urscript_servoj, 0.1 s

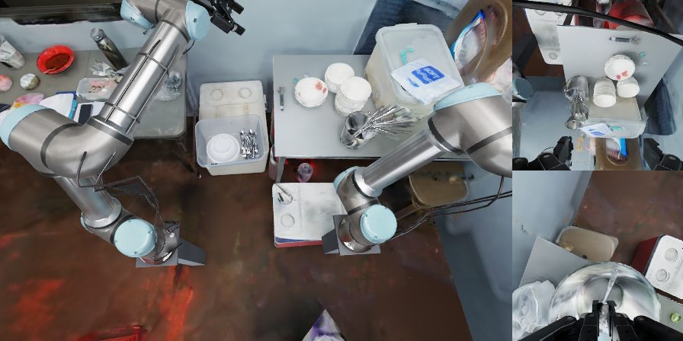R joints 17 -66 77 -100 -87 -94, 328 -984 216, 4 3 -100, -36 93 1, 12. L joints 59 -74 63 -110 -131 48, 576 12 524, 0 -76 -64, 100 0 -1, 87. Camera -142 7 1076, 38 -1 -92, -6 -100 -1
servoj([0.2905, -1.1589, 1.3453, -1.7497, -1.5243, -1.6428]) # right
rq_move(220) # right
servoj([1.0374, -1.2860, 1.1077, -1.9278, -2.2935, 0.8305]) # left
rq_move(2) # left

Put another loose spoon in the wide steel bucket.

servoj([0.2905, -1.1377, 1.4919, -1.9134, -1.5024, -1.7168]) # right
rq_move(255) # right
rq_move(0) # left
